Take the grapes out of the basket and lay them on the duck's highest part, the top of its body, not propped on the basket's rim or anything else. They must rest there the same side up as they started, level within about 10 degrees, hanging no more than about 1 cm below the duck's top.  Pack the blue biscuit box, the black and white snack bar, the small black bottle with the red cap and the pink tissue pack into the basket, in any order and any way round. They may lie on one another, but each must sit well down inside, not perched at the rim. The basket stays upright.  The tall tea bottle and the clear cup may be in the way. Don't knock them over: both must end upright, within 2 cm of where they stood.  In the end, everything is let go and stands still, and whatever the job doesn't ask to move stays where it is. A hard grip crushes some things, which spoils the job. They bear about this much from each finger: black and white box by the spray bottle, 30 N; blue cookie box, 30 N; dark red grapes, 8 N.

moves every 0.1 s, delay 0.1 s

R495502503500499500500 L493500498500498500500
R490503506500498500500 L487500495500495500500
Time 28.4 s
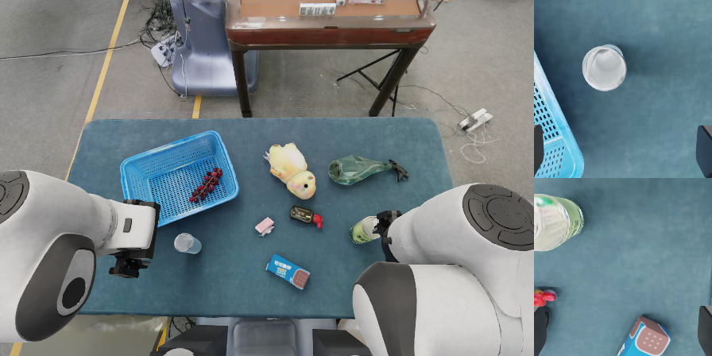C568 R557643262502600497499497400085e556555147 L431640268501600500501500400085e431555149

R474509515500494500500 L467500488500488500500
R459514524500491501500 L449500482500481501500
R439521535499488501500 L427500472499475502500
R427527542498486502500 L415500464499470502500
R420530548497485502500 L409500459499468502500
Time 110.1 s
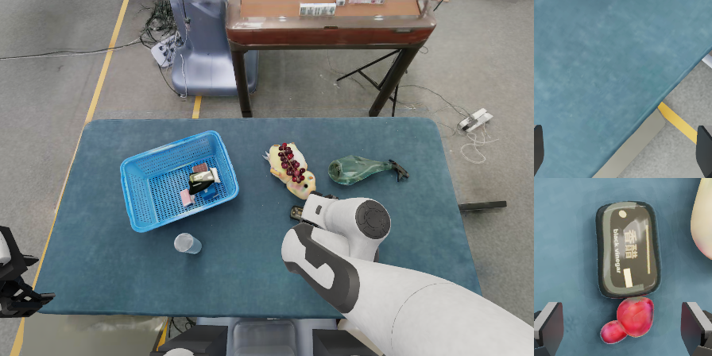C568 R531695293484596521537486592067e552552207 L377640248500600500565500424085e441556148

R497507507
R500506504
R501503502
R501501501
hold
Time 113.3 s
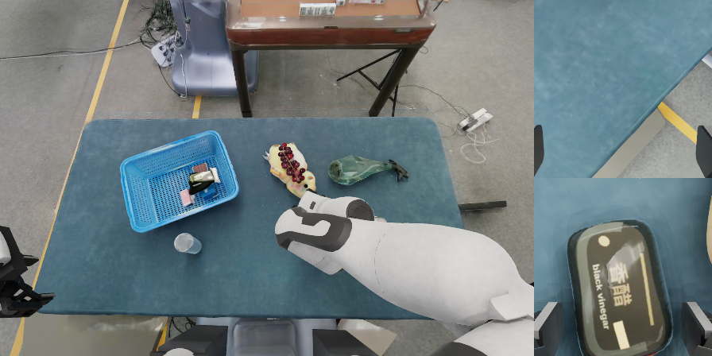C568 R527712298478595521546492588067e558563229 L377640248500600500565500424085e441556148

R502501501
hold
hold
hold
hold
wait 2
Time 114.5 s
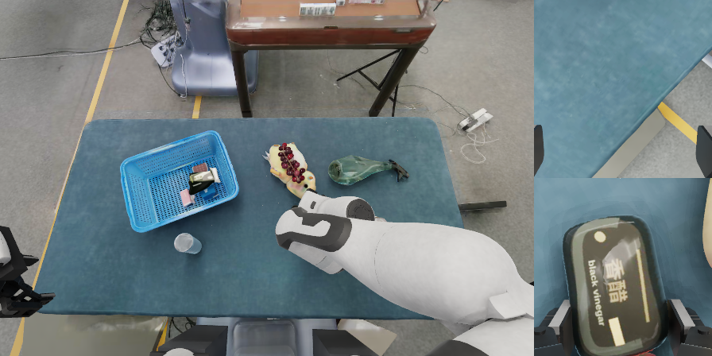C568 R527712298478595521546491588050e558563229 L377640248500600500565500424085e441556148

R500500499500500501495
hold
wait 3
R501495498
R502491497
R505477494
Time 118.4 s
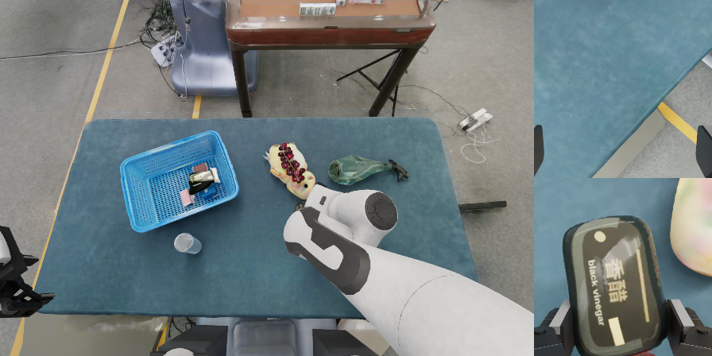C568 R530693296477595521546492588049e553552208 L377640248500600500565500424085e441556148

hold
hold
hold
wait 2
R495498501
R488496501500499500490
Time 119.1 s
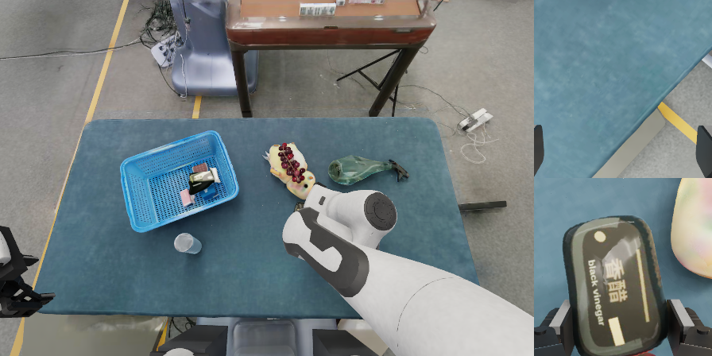C568 R530692296478595521546491588049e553552207 L377640248500600500565500424085e441556148

R467489503500496500490
R450483504500494500490
R429475507501493501490
R415469511502492501490
R407467513502491502490
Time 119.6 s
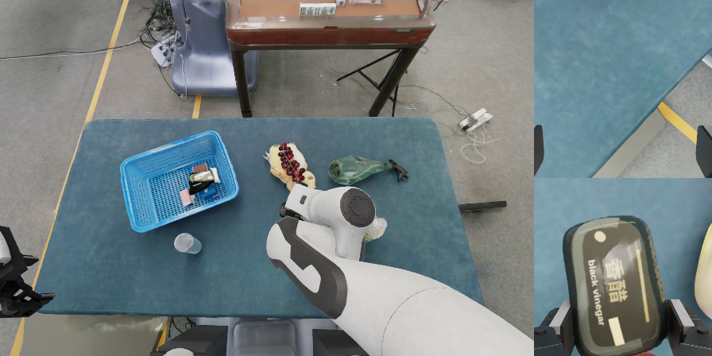C568 R516688295478596519541491591049e550551205 L377640248500600500565500424085e441556148

R405467515501491502490
R407468518501491502490
R408469522501491503490
R407472527500490503490
R405476531499490504490
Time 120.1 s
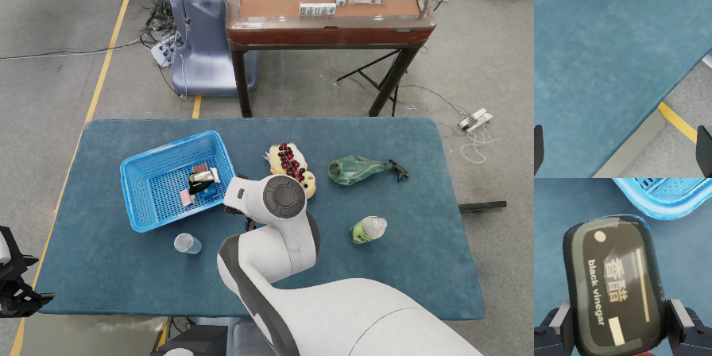C568 R482674297477595520530488595049e545551204 L377640248500600500565500424085e441556148

R403480536499490505490
R403483541498489505490
R404484547498489505490
R405485551498488505490
R405485556498489505490
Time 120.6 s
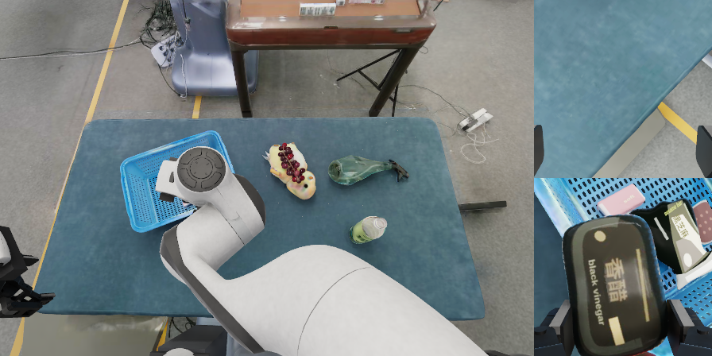C568 R450660304473595518516486598049e540557214 L377640248500600500565500424085e441556148

R405485558499490504490
R405498560499489504490
R405511561499488505490
R419544556500487506490
R435572551502487507490
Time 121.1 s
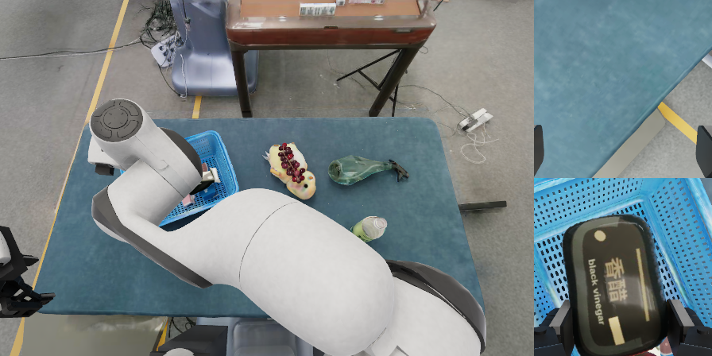C568 R418652317470594516502484599049e527572232 L377640248500600500565500424085e441556148

R458595543503487508490
R475605536504488508490
R487602529504490507490
R493596523504491506490
R495577519503492505490
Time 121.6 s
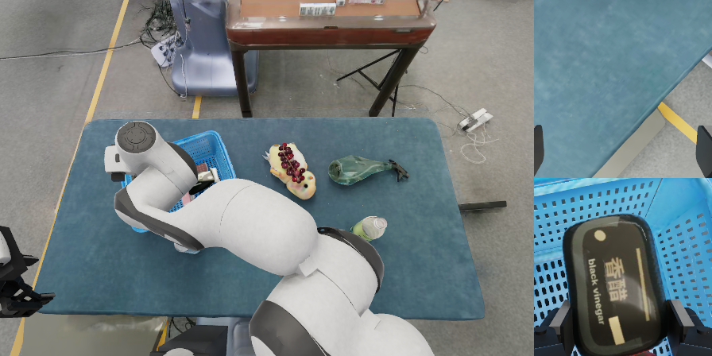C568 R405684324464592513488481598049e517596244 L377640248500600500565500424085e441556148

R495561518503493505490
R495543518503495505490
R495531518503497505490
R496524517502498504490
R497522516502498504490
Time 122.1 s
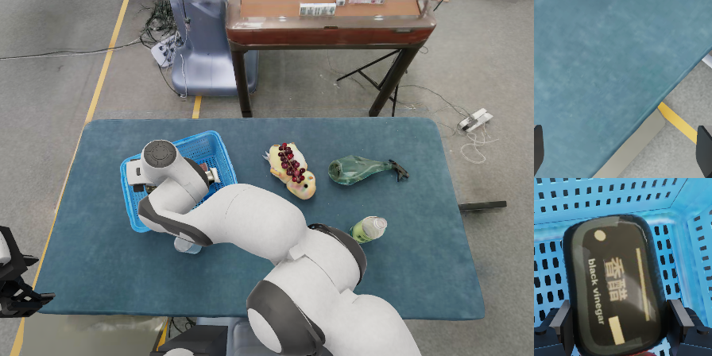C568 R405702325462592512482480596049e515607248 L377640248500600500565500424085e441556148

R497519515502499504490
R498516515502499504490
R502519511500499502518
R506522506498499499518
R506521507498499500518
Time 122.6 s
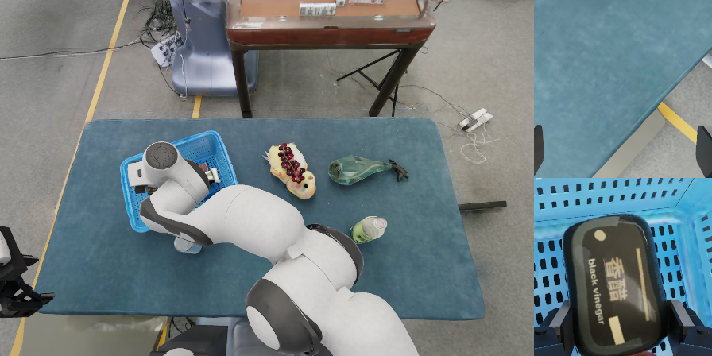C568 R404705325462592511480480596059e514609248 L377640248500600500565500424085e441556148

R505519508498499500508
R503510510
R503504511
R502486512
R502469510
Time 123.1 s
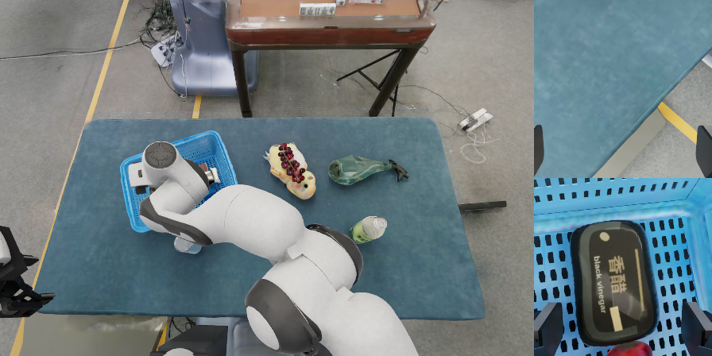C568 R405705324464593510480481596067e514608248 L377640248500600500565500424085e441556148

R503447508
R504430506
R505429505498500502500
R507436504497500503500
R508458502496501503500
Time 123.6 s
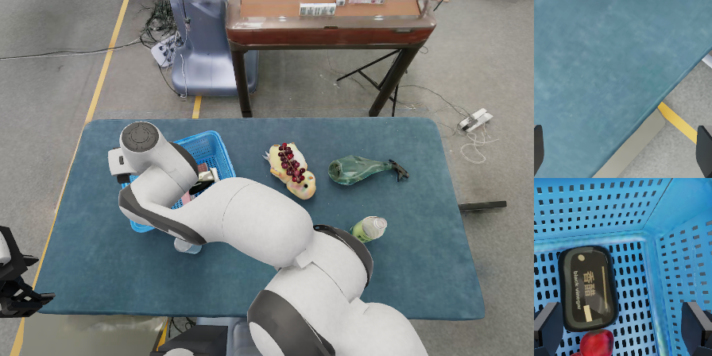C568 R404682326464592513478478595067e516600246 L377640248500600500565500424085e441556148

R507477501495501503500
R506496501495501503500
R505507501495501504500
R504511501495501504500
R504511501495501504500
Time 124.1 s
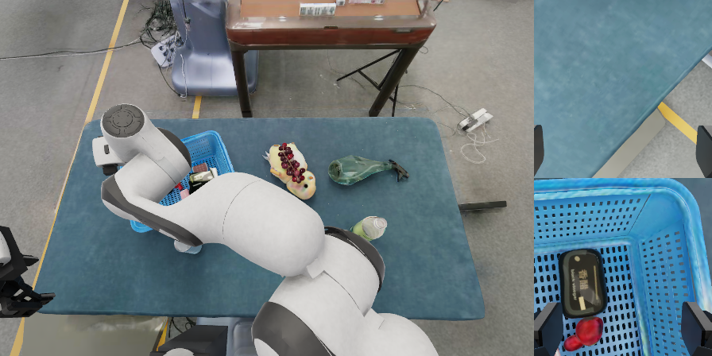C568 R405670326465593513477478595067e517594244 L377640248500600500565500424085e441556148

R503510502495501504500
R503509503495502505500
R503509503495502505500
R503509503495501505500
R503509503495501504500
R503509502495501504500
R503509502495501504500
R503509503495501505500
R503509503495501505500
R503509503495501505500
R502509502495501504500
R502509502496501504500
R502508503497500504500
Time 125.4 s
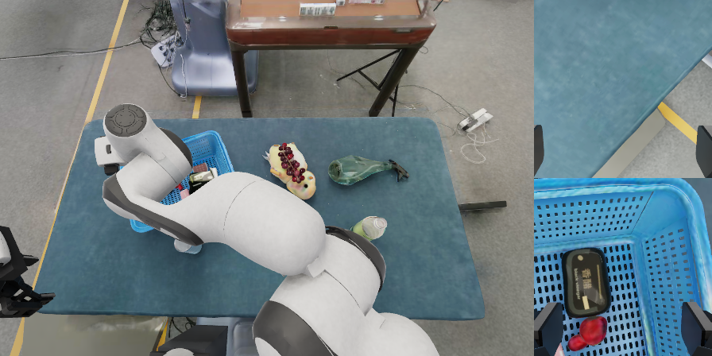C568 R406671326465593512479479596067e518594244 L377640248500600500565500424085e441556148

R500508502497500504500
R499507502497500504500
R499506502497500504500
R499506503497500504500
R499506503497500504500
R500507503498500504500
R500507503498500504500
R499507503498500504500
R499506503498500504500
R499506503498500504500
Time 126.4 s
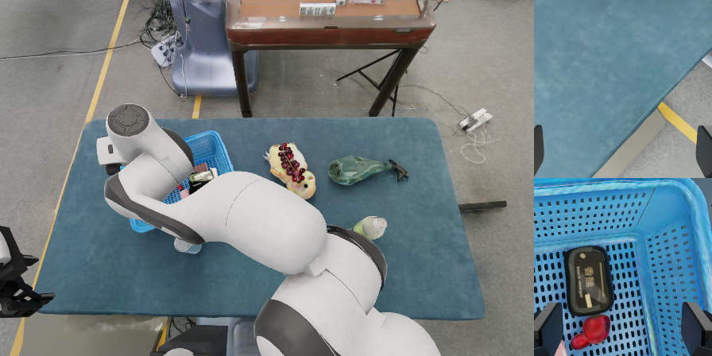C568 R406672326465593511479480596067e518594244 L377640248500600500565500424085e441556148

R499506503498500504500
R499506504498500504500
R499506504498500504500
R499505504498500503500
R498505503499499503500
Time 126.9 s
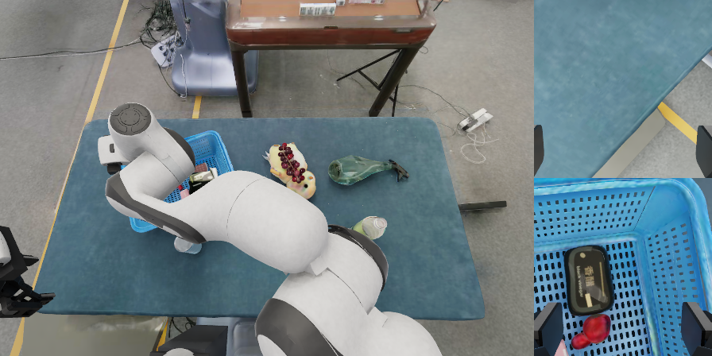C568 R406672326464593511480481596067e519594244 L377640248500600500565500424085e441556148

done
